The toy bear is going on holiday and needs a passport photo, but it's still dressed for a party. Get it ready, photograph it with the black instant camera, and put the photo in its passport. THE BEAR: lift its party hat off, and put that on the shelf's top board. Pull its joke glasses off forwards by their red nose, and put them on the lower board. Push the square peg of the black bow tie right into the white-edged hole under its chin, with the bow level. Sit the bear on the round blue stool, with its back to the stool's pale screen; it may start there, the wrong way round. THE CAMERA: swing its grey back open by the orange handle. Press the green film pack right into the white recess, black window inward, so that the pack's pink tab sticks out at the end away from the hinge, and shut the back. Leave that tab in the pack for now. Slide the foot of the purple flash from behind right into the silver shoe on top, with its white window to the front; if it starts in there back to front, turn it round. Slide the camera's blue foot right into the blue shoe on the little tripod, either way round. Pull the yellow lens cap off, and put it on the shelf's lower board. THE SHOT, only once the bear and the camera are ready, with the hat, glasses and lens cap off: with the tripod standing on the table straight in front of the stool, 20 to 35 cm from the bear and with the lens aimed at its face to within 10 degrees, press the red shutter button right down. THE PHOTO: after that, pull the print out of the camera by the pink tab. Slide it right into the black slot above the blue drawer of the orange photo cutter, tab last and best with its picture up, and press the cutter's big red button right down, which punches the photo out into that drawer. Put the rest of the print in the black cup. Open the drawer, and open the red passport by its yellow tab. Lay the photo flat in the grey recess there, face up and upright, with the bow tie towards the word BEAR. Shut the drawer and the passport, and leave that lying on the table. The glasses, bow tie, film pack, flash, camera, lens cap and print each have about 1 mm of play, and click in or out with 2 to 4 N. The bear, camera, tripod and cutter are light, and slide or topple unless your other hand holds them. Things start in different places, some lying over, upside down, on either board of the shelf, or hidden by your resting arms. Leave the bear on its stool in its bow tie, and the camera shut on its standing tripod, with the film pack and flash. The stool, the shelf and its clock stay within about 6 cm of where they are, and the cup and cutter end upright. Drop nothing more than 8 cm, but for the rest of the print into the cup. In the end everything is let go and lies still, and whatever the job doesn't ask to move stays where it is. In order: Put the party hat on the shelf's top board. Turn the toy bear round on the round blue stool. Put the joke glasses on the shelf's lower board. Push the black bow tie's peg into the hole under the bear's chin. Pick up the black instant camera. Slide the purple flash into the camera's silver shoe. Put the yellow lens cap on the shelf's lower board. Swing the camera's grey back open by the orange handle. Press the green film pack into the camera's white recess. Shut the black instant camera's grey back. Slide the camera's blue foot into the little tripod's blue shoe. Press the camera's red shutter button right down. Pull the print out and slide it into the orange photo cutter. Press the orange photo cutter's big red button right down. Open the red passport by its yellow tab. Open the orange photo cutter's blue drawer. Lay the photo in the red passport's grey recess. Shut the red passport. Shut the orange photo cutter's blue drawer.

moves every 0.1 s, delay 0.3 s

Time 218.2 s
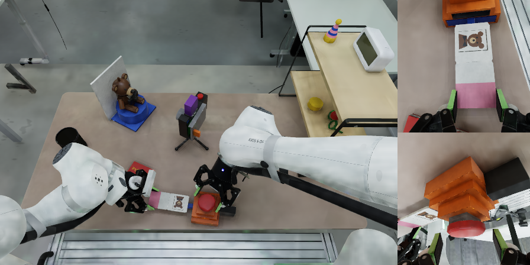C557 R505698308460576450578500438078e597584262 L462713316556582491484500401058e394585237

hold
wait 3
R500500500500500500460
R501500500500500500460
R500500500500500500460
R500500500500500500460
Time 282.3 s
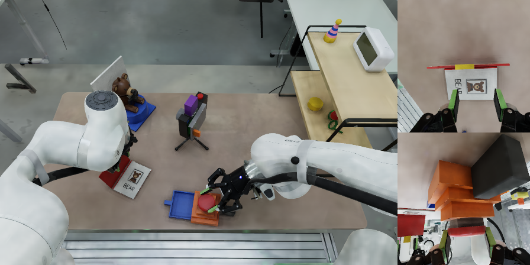C557 R505698309424557470537500407056e611584258 L432691345490600502541502591056e420591230

L486505505499501494500
L493506502500501497500
L497511500500500498500
L492515501499500497500
L492512503500500497500
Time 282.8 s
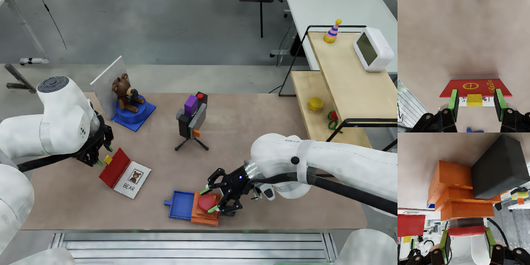C557 R505698309424557470537500407056e611584258 L421692348503600497542501591056e415588236

L495507502
L497506500500500498500
L497507500
L496507502
L496506501500501498500
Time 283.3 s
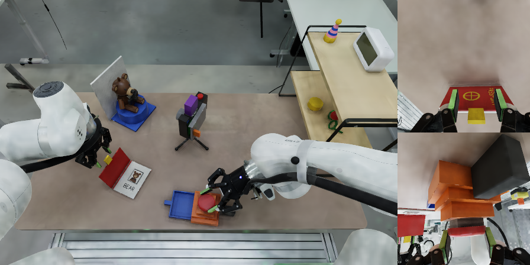C557 R505698309424557470537500407056e611584258 L418698348507600496542501591056e414587240

L497505500
L498503500
hold
hold
hold
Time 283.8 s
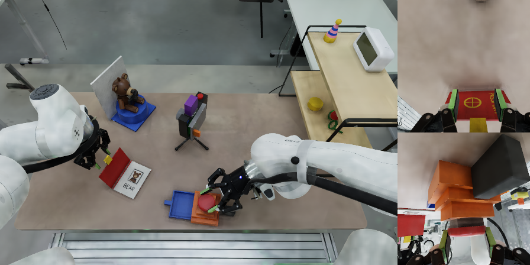C557 R505698309424557470537500407056e611584258 L416701349509599496542500591056e413586241

L514495494501500501500
L526491488
L534490483502500505500
L530492484503499508500
L529499486504499509500
L529503486504500509500
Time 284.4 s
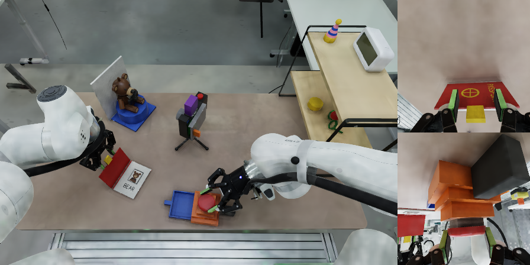C557 R505698309424557470537500407056e611584258 L425698345507600498543499590056e414588236

L527511486504500509500
L526515487504499509500
L521520490504499508500
L516520492503500507500
L510517496502500505500
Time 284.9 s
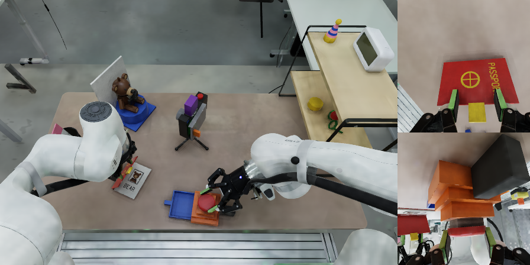C557 R505698309424557470537500407056e611584258 L440701338491599505542500591056e419591227

L507515499502500504500
L504513500502499504500
L503513498502499504500
L502510499
L502508500501500502500
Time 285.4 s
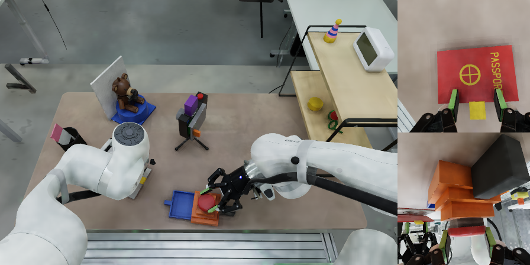C557 R505698309424557470537500407056e611584258 L446709335482598509542499591056e422592227

L501507500
L501507500501500502500
L501508500
L500509500501500502500
L500505500
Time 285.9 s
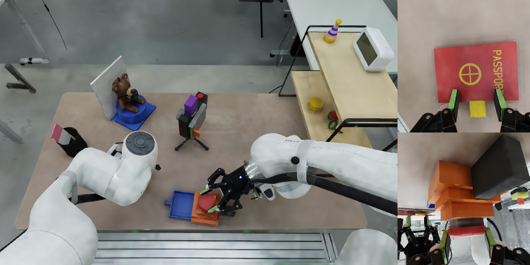C557 R505698309424557470537500407056e611584258 L447713334478597511543499591056e424592229

L499502501
L499502500
L499502500
L499502500
L499502500
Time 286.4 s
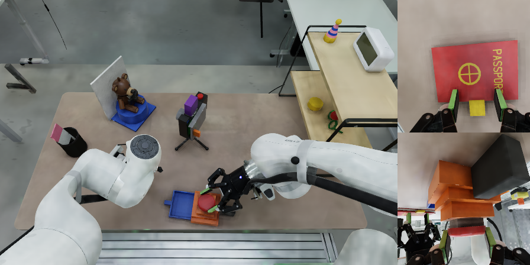C557 R505698309424557470537500407056e611584258 L447715334477597512543499590056e424593229

L499502500
L499502500
L499502500
L499502500
L499502500
L499502500
L499502500
L499502500
L501487499
L502473498
L509474492498499495500
L515487486496498491500
L517505483495497486500
L519509484494496484500
L522510482495495482500
L521509483495495482500
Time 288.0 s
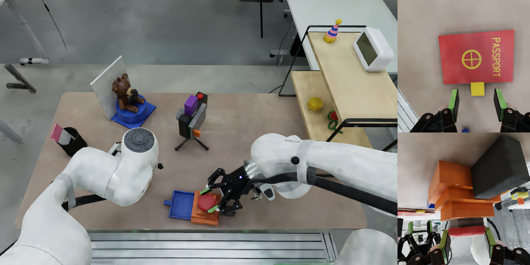C557 R505698309424557470537500407056e611584258 L453708330487599507539498592056e420592225

L520508484495495483500
L518507485495494484500
L511504492497496490500
L508503492498497491500
L510502492498496491500
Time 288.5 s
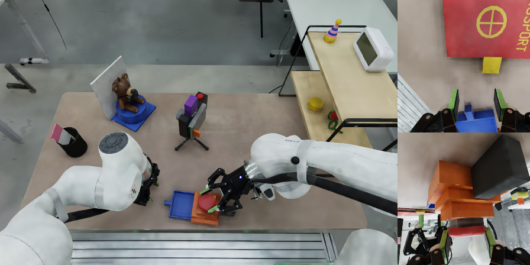C557 R505698309424557470537500407056e611584258 L463713322517598497528498596056e413589228

L510503491498496490500
L506503495499497494500
L506501496498497494500
L506502496498497494500
L506502494498497493500
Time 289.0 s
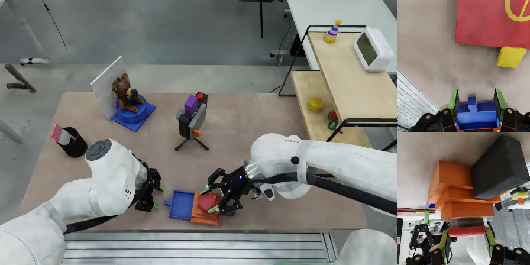C557 R505698309424557470537500407056e611584258 L467715318531595495522498598056e409588229

L505502495498496494500
L506502495498496494500
L504501497499498496500
L502500499e501501498
hold
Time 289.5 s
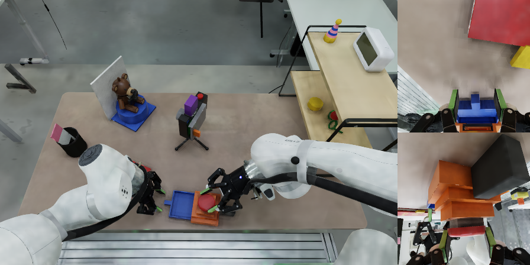C557 R505698309424557470537500407056e611584258 L469716316540591494514500599056e407587231

hold
L501498499
L501498499
hold
hold
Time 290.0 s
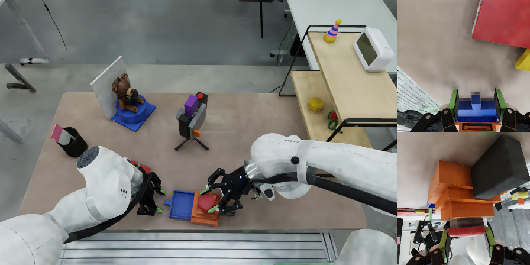C557 R505698309424557470537500407056e611584258 L469716316542591494514500599056e408587231

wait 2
L515501498
L529502496
L539502496
L533501498
L521500499
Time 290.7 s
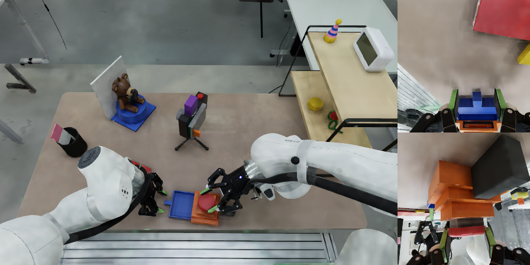C557 R505698309424557470537500407056e611584258 L475716314542590494514500599056e408587232

L518500499
L516501499
L518501499
L513501500
L510501501
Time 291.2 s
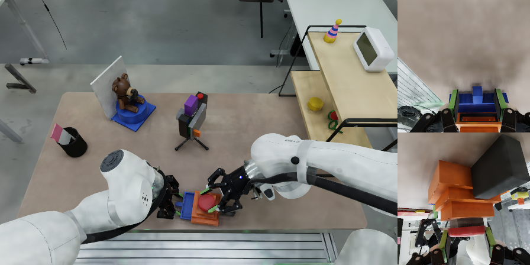C557 R505698309424557470537500407056e611584258 L487716312542590494514500599056e410586238

L508500501
L508500501
L507500500
L509501500
L509501500
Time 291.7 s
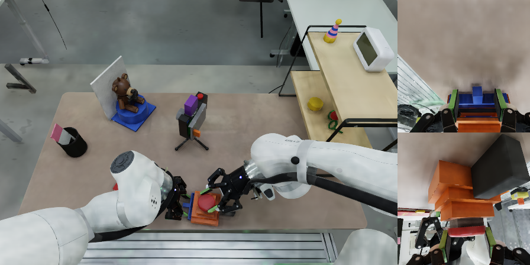C557 R505698309424557470537500407056e611584258 L491716312542590494514500599056e411586241

L506501501
L502500501
hold
hold
hold
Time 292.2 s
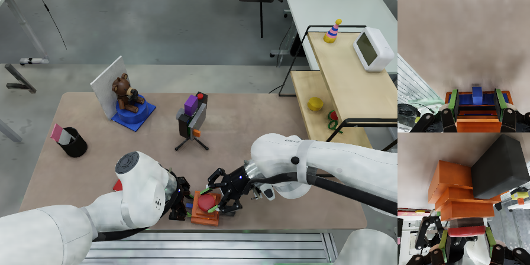C557 R505698309424557470537500407056e611584258 L494716312542590494514500599056e411586243

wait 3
R500500500500500500526
R500500500500500500526
R500500500500500500526
R500500500500500500520
R500500500500500500511 L499502500
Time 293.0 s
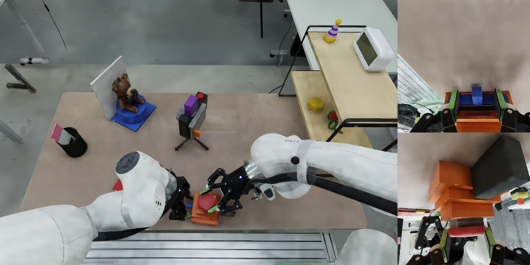C557 R505698309424557470537500407062e611584258 L494716312542590494514500599056e411586243

hold
hold
hold
hold
hold
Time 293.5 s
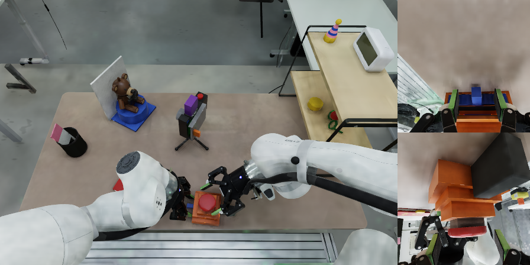C557 R505698309424557470537500407082e612584257 L494716312542591494514500599056e411586241

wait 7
R509493504 L487492502
R519485508 L474484503
R517486506 L477486501
R516484503 L485477498
R515483503 L488466500
R516466505 L481451503
R515457501 L482450499
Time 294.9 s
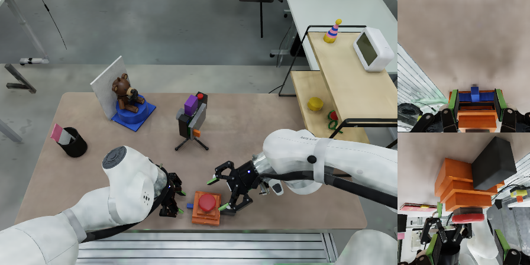C557 R511693312423557470536500407082e620586252 L487711313542591494514500599056e409588230

R507476498 L490473498
R502495499 L497492499
R500506500 L501504498
hold
R500498501 L501499499
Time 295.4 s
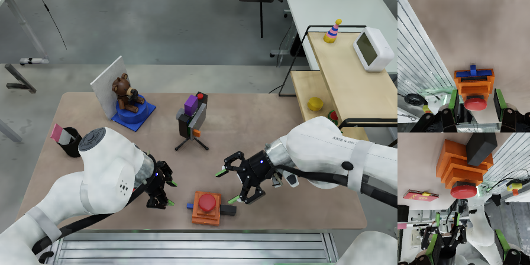C557 R516680313424557470536500407082e628589244 L480693314542591494514500599056e405593216

hold
hold
hold
hold
hold
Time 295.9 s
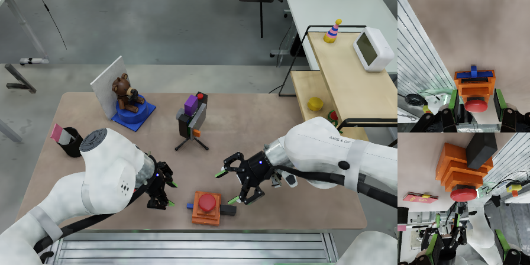C557 R516680313424557470536500407082e628588245 L481693314542591494514500599056e405592217

hold
hold
hold
hold
hold
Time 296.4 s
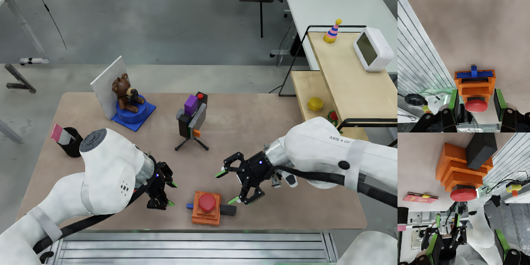C557 R516680313424557470537500407082e628588245 L481693314542591494514500599056e405592216

hold
hold
hold
hold
hold
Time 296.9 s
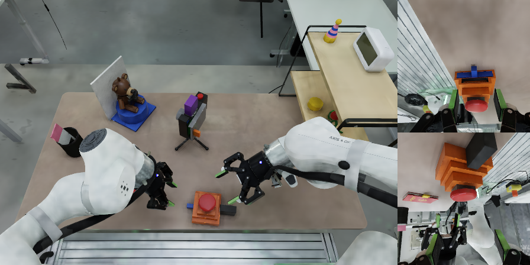C557 R516680313424557470537500407082e628588245 L481693314542591494514500599056e405592216

done
